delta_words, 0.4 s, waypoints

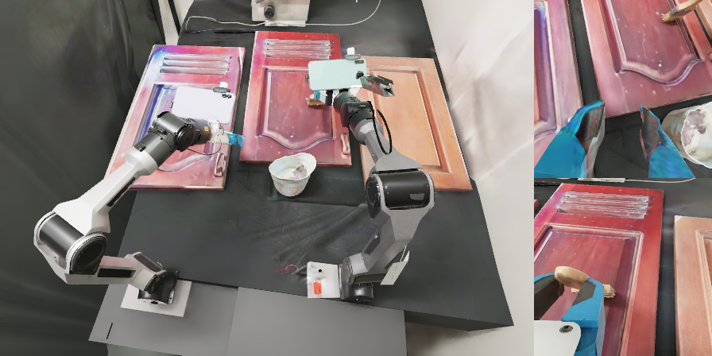R 178 721 718, -5 54 84, 100 0 6, 25. L -91 715 532, 33 76 55, 94 -20 -29, 29. Camera 883, -1 88 48, 100 1 0

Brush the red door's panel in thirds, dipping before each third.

R right 4 down 6 away 17 tipnear 1 cw 1 close 25 L right 0 open 1
